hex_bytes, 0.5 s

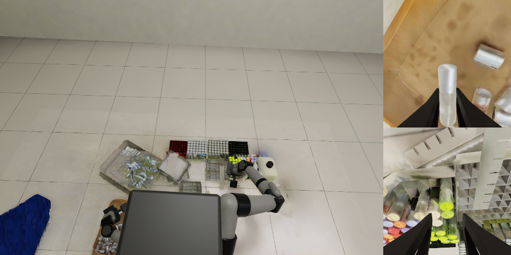R 297 1362 583, 3 97 25, -99 -1 15, 35. L -448 1442 327, 0 96 29, 52 25 -82, 19. Camera 1471, 1 82 57, 100 -2 0

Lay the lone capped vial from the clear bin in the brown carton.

8008008008008008009D07E48238878058047F8D92
